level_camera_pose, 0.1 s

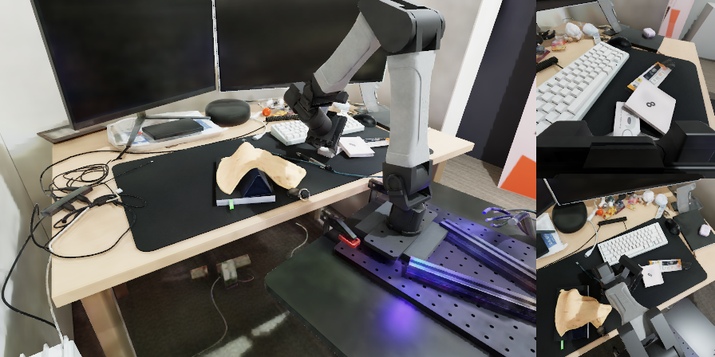R 185 393 847, 51 60 62, 78 -2 -62, 45. Camera 410, 1 50 86, 100 -1 0
R546598462551560562578498438045

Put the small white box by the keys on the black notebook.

R540596462551560562578498438000
